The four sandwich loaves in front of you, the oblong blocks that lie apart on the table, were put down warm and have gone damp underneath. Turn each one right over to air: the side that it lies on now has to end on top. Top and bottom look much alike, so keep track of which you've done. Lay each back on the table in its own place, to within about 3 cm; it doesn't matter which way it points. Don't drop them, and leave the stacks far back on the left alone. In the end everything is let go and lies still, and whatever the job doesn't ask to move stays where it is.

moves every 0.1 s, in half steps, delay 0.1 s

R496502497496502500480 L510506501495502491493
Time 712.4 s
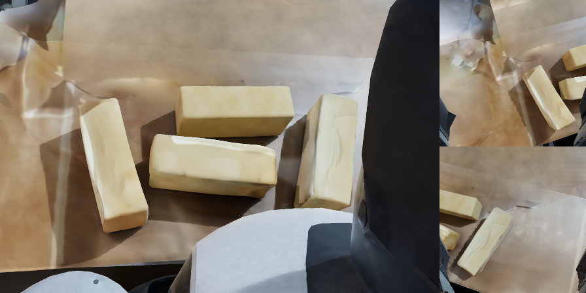C564 R624592355467563571592503539121e683610258 L457591341517561578598501478120e423598225

R494504494490506499481 L522512502493504483493
R485512490483510498488 L542526506490506478495
R475518484475510500500e484380431 L555536508488508475500
R482516487475510496500e478348402 L550532507491508480500e498498508
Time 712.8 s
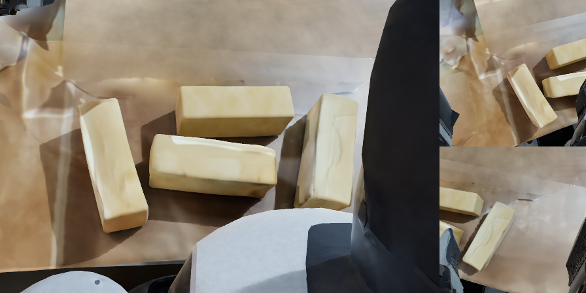C564 R623594353470568567594507535102e682611265 L463595341527562574596487476114e422599227

R487526493475514489500e469368440 L547532506490506483500
R486540487475514491500 L554538507490504483500
R486536483476514495500 L564542508489506481500
R490522490486508496500 L543532504493504488500
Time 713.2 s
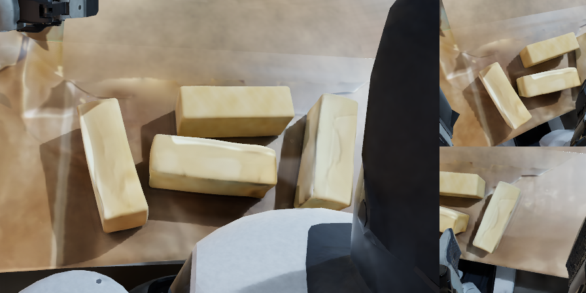C564 R620600351478579557597509524102e677588252 L475601343539561569592472473113e421599230

R488526491486506496500e475452489 L544530505493504488500
R484536488482510496500e468440488 L554536507490506483500
R488544486478514494500 L565544505489508481500
R490530490484508495500 L543530504492504486500
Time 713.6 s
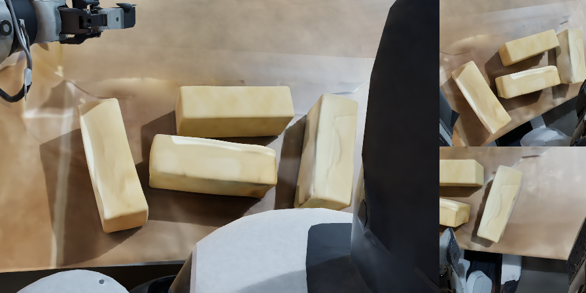C564 R617607349484586548598509517102e673579251 L485608344548560564587460472113e420601234

R488530491486506496500 L545530503492506486500
R485538490482510496500 L555536508492506482500
R484546488479512496500e466454512 L565544505489506481500
R489532492486508496500e470462503 L545532503491504489500
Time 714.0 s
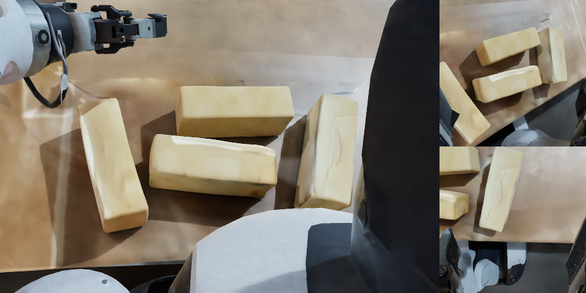C564 R615614347488592538599509509102e668572254 L496614345557556560581449471113e419603239

R492536493486508496500 L545530503492506486500
R487546493485512497500 L556534506492506482500
R483552491481512495500 L564544504489506481500
R489536492486506496500e470470516 L544532501492504486500
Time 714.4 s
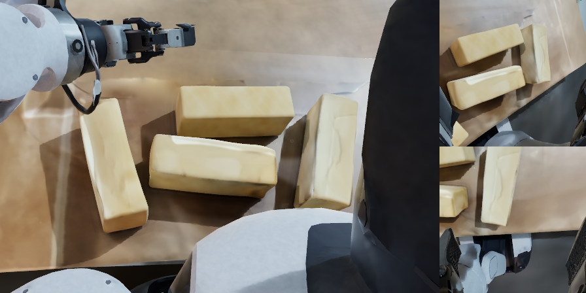C564 R613623346493595529600507500102e663566257 L507620347565552555573438471113e418606245

R489536497487506498500e469470517 L544532501490506487500
R489546497485512497500 L556536506490506483500
R486556496482512496500 L565542505488506479500
R489538497488506495500 L545530503492506486500
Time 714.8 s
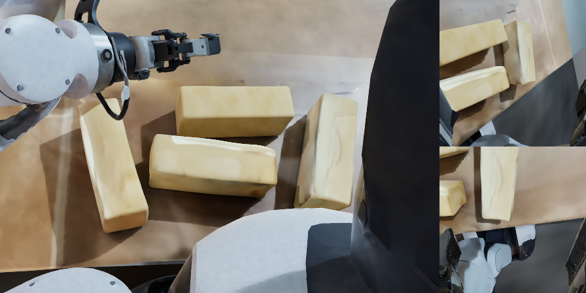C564 R610632345496598520600505493102e657561263 L517626348573547550565429473113e418611253

R490540499489508497500e457470526 L547530502492506486500
R485550502487510498500e448466534 L554534507492504482500
R491558500483512494500 L564542504489506481500
R493540499488508495500 L543530504492504486500
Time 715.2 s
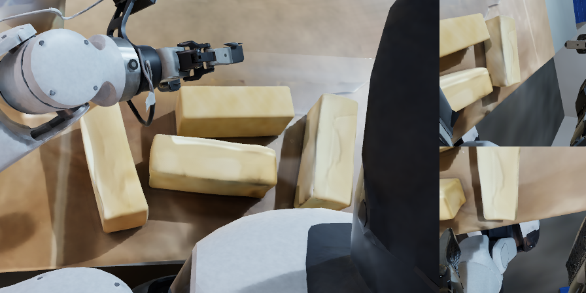C564 R608642345499599511599502486102e650556270 L528632349580540545555420475113e420618260

R489542501495504498500 L543528504492506486500
R486552503497504499500e461486529 L552534508490506483500
R484562500495504498500e450482534 L563542506489506481500
R496542500 L543530504492504486500
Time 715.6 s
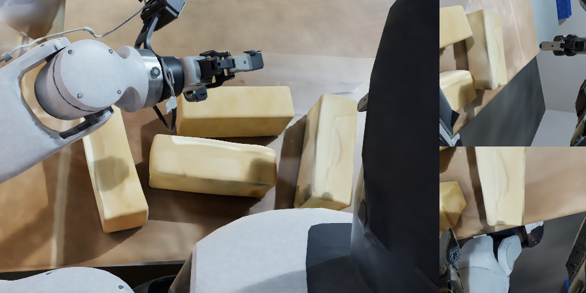C564 R605652346500600507598501482102e645555277 L539638350586533540544413477113e423626268

R493546499499500498500 L543530504492504486500
R488556507503500501500e475500532 L553534509492504482500
R485566502501500502500e469502540 L565544505489506481500
R496546500 L543532504490504487500
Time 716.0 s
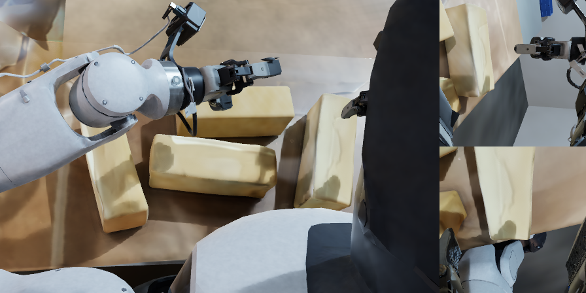C564 R603662347500600509598501482102e640555284 L549644351590524535532407480113e428635274

R493546499500500500500 L540528503491504484500
R490552508504500500500 L547528506492506482500
R491552500e479510537 L548536503490506483500
R492538498e478506526 L532526505493504488500
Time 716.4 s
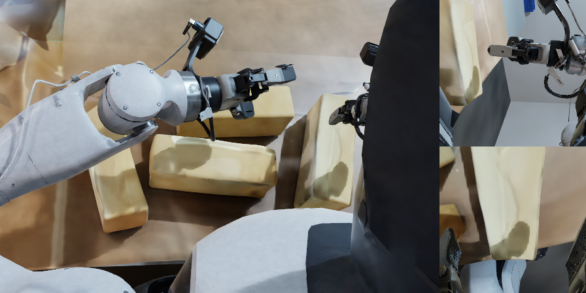C564 R601671349501599511598501481102e637557291 L559649352594515531520403485113e434643278

R498530501502500499500 L526522502491504489500
R497526504 L524516503492504486500
R497524499 L522516502493504488500
R497520499 L517514502494502490500
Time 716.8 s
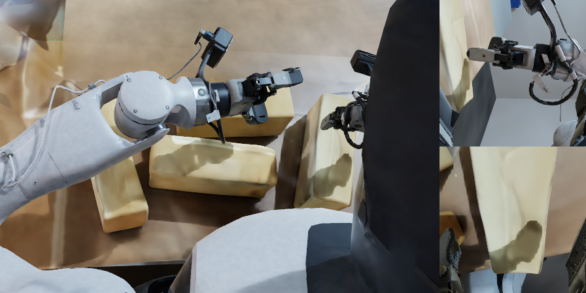C564 R600677349501599512598501482102e635558295 L565653353596507528511401488113e438648280

R497516502 L514510501495502491500
R497512502 L511510499494502494500
R497508502 L506506499
R498506501503500501500 L508506498496502493500
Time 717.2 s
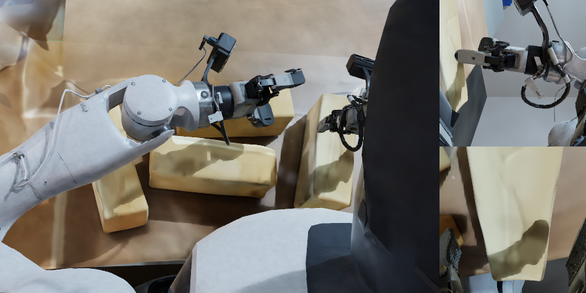C564 R600680349501599512598501481102e634560298 L567654353596503526505401491113e441651281

R499508503 L511506499496504489500
R497512499 L512510500494504490500
R498510501 L508508502495502491500
R498504501 L504504500
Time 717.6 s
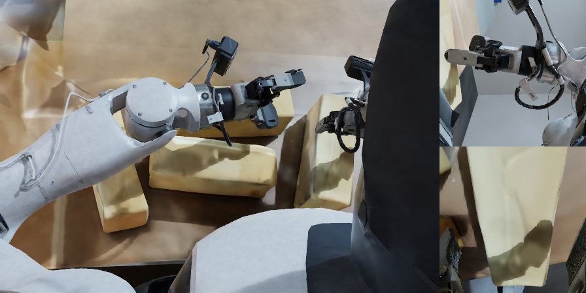C564 R600682350501599513598502482102e634561299 L569655353597497524498400494113e443653281

L502504499
hold
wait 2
R498510497
R498520492500498500500
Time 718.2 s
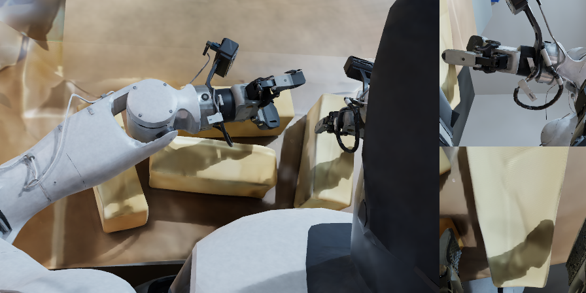C564 R599682350501599513598502481102e634561300 L569655353597496524497400494113e443654281

R499536489
R500544491
R501544493
R503540496
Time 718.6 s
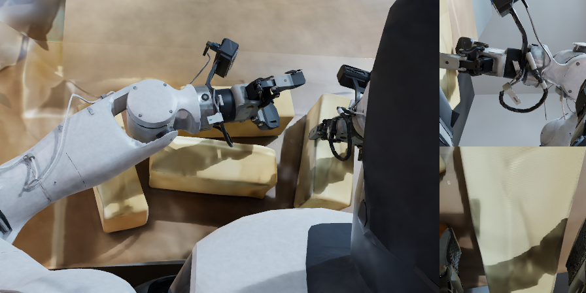C564 R599689349500599514598502483102e633564304 L569655353597496524497400495113e443654281

R503528496
R503518496
R502508499500498500460
R502504499500500500460
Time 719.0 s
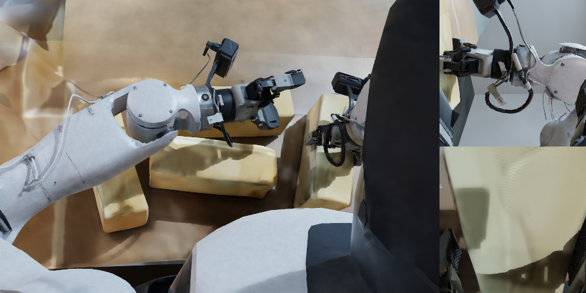C564 R599694349500599513598502483096e632567307 L569655353597496524497400495113e443654281

R500502500500500500460
R499500498500500500460
R499500498500500500460
R499500498500500500460
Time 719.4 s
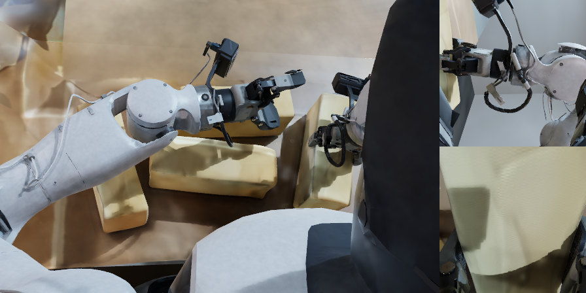C564 R599694349501599513598502483087e632567307 L569655353597496524497400495113e443654281

R499486498
R499472498
R499442503501500506490
R498418505504500511490
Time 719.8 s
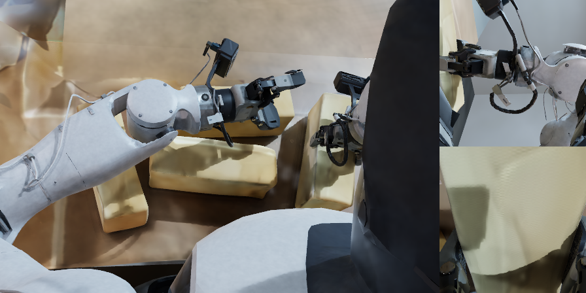C564 R599691347500599512598502483087e634565304 L569655353597496524497400495113e443654281

R500400509508500523490
R498394508509500534490
R487402518510500538490
R476410527509498541490
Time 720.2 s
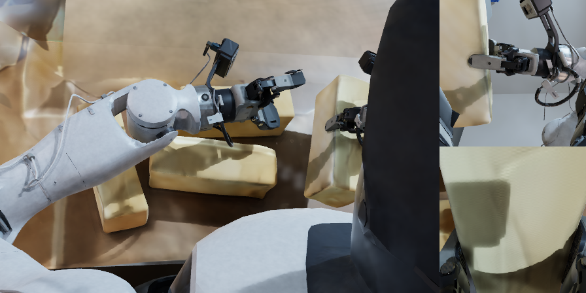C564 R598672348482597515597521484087e646560288 L569655353597496524497400495113e443654281

R468430534509496541490
R464446538509496541490
R468464529506494540490
R476472523506494540490
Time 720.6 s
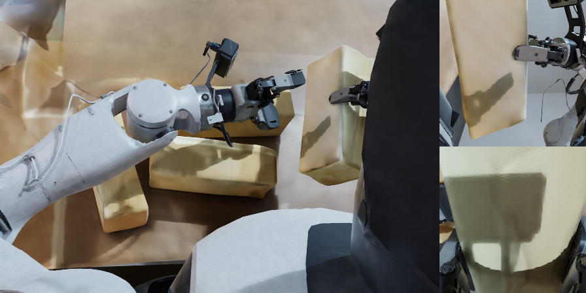C564 R591660354454587518587549490087e657565280 L569655353597496524497400495113e443654281

R485484515503494539490
R491488509503494539490
R496494505502494540490e553572493
R499496503500494541490e550576495
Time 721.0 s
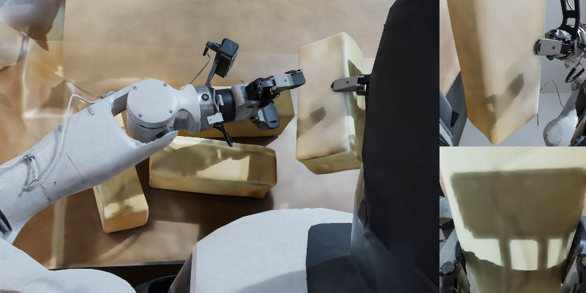C564 R587657356430569517570571496087e667576279 L569655353597496524497400495113e443654281

R499496503500494541490
R499498503502494540490
R501498502500494541490
R501500502497494540490
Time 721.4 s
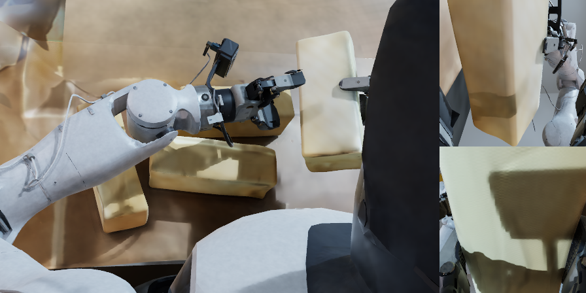C564 R586656356412546513546589500087e675590279 L569655353597496524497400495113e443654281

R499498503497494540490
R501498502499494539490
R501500502497494540490
R501502502496494539490
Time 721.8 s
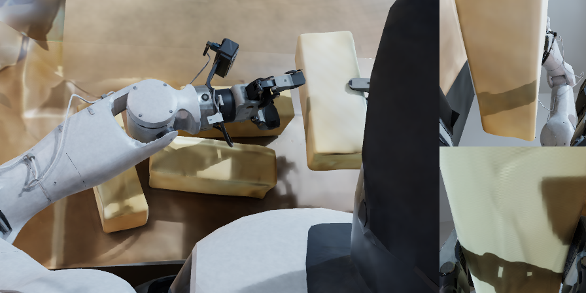C564 R586655356402518508518598502087e676600284 L569655353597496524497400495113e443654281

R500506500497494527490
R499506498497496520490
R498500501499498510490
hold
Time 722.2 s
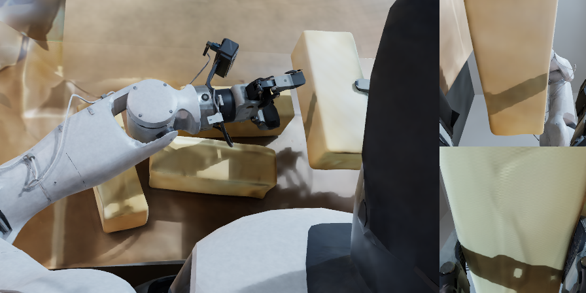C564 R586656356400499504499600500087e674605290 L569655353597496524497400495113e444654281

R498496501
R500496500
R500496500
R500496500
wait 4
L516500500
L530502501
L549502502
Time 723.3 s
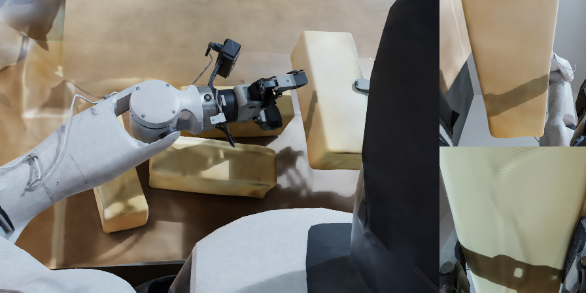C564 R585656356400499504499600500087e674605290 L571655353597496524497400495113e445654282

L558502506
L548498503
L529498502
Re504510495 L511500503500500500460
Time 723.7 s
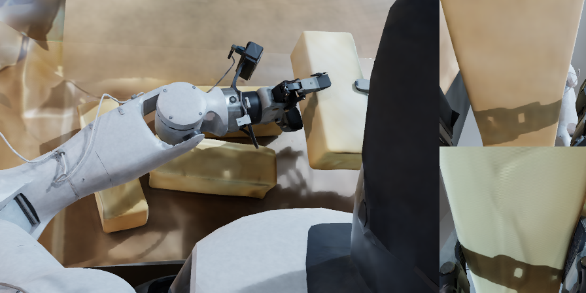C564 R585656356400499504499600500087e674605290 L581656353597496524497400495113e451657286

Re504510495 L504500503500500500460
L501500502501500502460
L500502500501500502460
L500502500501500502460
